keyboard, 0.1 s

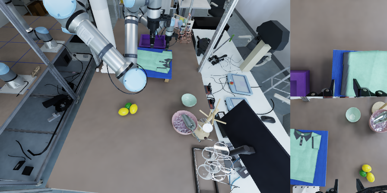R 51 477 759, 0 100 0, -7 0 -100, 42. L 263 875 1310, 0 100 0, -6 0 -100, 41. Camera 1000, 1 82 57, 100 -1 0

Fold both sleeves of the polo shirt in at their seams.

L> f1
